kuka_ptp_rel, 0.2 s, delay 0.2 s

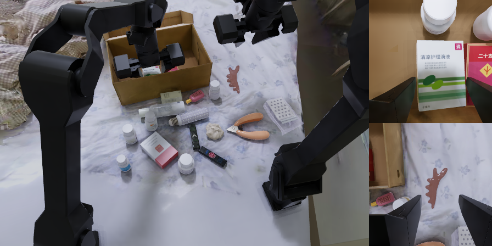R joints -5 91 76 -57 0 -3, 351 -252 159, 33 -2 -94, -3 -100 1, 42. L joints -30 128 101 -51 -4 -30, 420 -8 39, 21 -4 -98, 0 -100 4, 57. Camera -84 30 552, 52 -14 -85, -26 -96 0

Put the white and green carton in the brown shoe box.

R: GRIP(44.7)
L: PTP_REL {A1 -0.12, A2 0.07, A3 0.00, A4 0.03, A5 -0.30, A6 -0.06}
L: GRIP(66.6)
